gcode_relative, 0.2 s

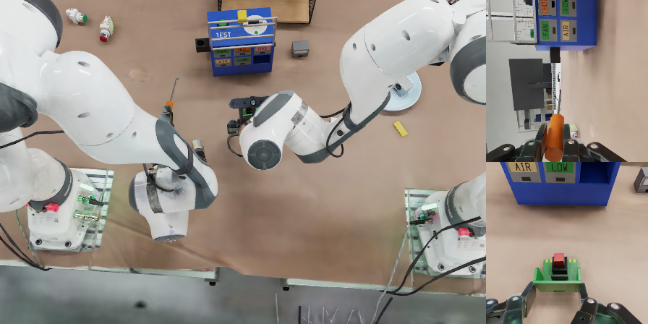R 244 26 38, 62 8 -78, 15 -99 2, 50. L 206 248 132, 97 16 -17, -17 -2 -99, 17. Camera -250 19 1061, 34 2 -94, 6 -100 0

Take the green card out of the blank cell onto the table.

T1 G91 G1 X-0.4 Y-0.5 Z0.8 A0.1 B0.1 C0.1 S36.4
T2 G91 G1 X-0.2 Y0.6 Z-0.1 A0.0 B0.0 C0.0 S0.0
